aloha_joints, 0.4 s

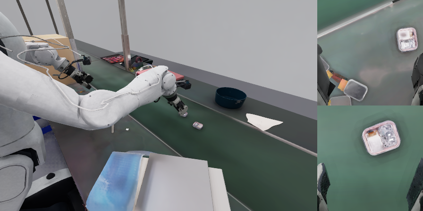R joints -34 -71 59 -55 -55 16 61, 646 -270 45, 53 0 -85, -7 -100 -4, 90. L joints 80 -27 -59 -137 38 29 -48, 361 187 125, 61 -27 -74, -40 -91 1, 90. Camera 107 -687 484, 58 62 -53, 73 -68 1
[1.395, -0.471, -1.022, -2.385, 0.669, 0.515, -0.841, 0.75, -0.594, -1.235, 1.034, -0.955, -0.961, 0.287, 1.063, 0.75]

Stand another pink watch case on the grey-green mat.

[1.395, -0.471, -1.022, -2.385, 0.669, 0.515, -0.841, 0.75, -0.545, -1.258, 1.012, -0.866, -0.982, 0.257, 1.044, 0.76]
